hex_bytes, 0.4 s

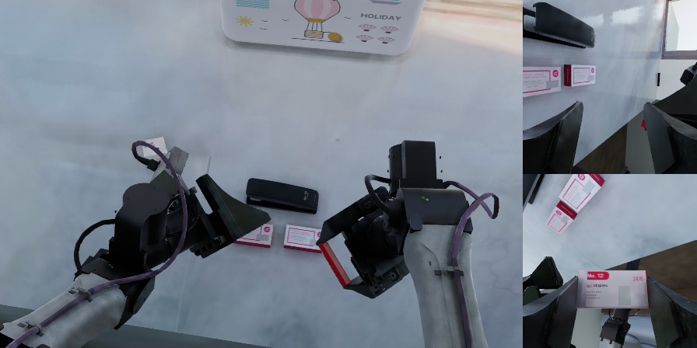R 111 897 270, -26 95 16, 52 27 -81, 67. L -18 910 333, 73 38 57, 48 -87 -4, 64. Camera 1033, 0 91 41, 100 0 0

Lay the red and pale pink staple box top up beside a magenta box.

7ED8997AB9A1A775DB41AA2B6AE78AAC898D9EC43B
